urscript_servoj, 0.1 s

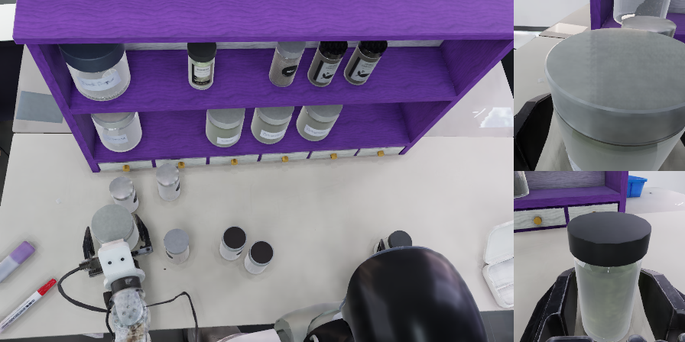R joints 40 -30 24 -16 9 -33 -37, 177 -202 45, 97 -22 -14, -22 -97 0, 40. L joints 23 49 -6 -2 -49 -23 11, 259 327 57, 96 20 -17, 21 -98 0, 81. Camera 13 201 859, 38 -17 -91, -12 -98 13
servoj([0.6901, -0.5278, 0.4273, -0.2839, 0.1516, -0.5802, -0.6424]) # right
rq_move(128) # right
servoj([0.4094, 0.8620, -0.1015, -0.0346, -0.8498, -0.4028, 0.1920]) # left
rq_move(1) # left

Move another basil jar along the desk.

servoj([0.7118, -0.5713, 0.4290, -0.3164, 0.1646, -0.5857, -0.6107]) # right
rq_move(255) # right
servoj([0.4249, 0.8838, -0.0819, -0.0800, -0.8573, -0.3956, 0.2211]) # left
rq_move(0) # left
